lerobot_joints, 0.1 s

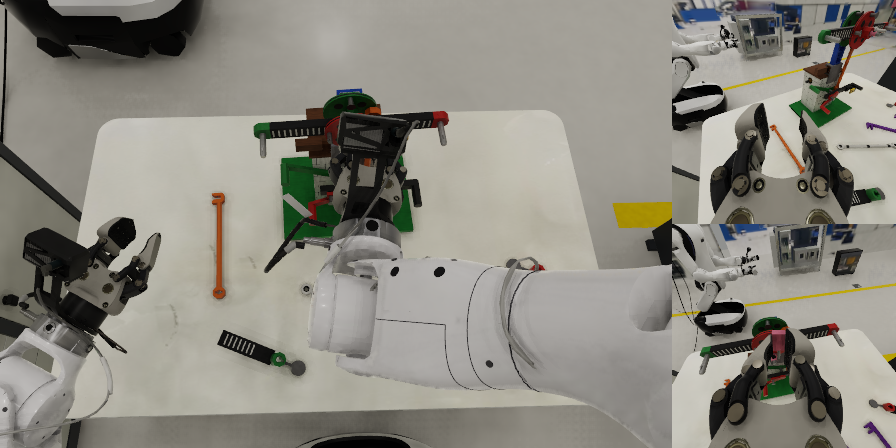R joints 47 -102 -47 -104 130 33 -71, 530 -8 371, 99 -10 -14, -12 -99 -12, 15. L joints 112 -50 -109 -115 43 -27 -12, 459 306 261, 86 -51 -4, -51 -86 0, 41. Camera 186 53 897, 39 -2 -92, -6 -100 0
{"right_j1.pos": 46.7, "right_j2.pos": -102.5, "right_j3.pos": -46.7, "right_j4.pos": -104.5, "right_j5.pos": 129.7, "right_j6.pos": 32.8, "right_j7.pos": -70.7, "right_grip.pos": 12, "left_j1.pos": 112.5, "left_j2.pos": -50.2, "left_j3.pos": -109.1, "left_j4.pos": -114.9, "left_j5.pos": 42.6, "left_j6.pos": -26.7, "left_j7.pos": -11.8, "left_grip.pos": 32}

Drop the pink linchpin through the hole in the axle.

{"right_j1.pos": 46.1, "right_j2.pos": -103.8, "right_j3.pos": -48.0, "right_j4.pos": -103.9, "right_j5.pos": 127.0, "right_j6.pos": 32.6, "right_j7.pos": -71.0, "right_grip.pos": 0, "left_j1.pos": 112.5, "left_j2.pos": -50.2, "left_j3.pos": -109.1, "left_j4.pos": -114.9, "left_j5.pos": 42.6, "left_j6.pos": -26.7, "left_j7.pos": -11.8, "left_grip.pos": 31}
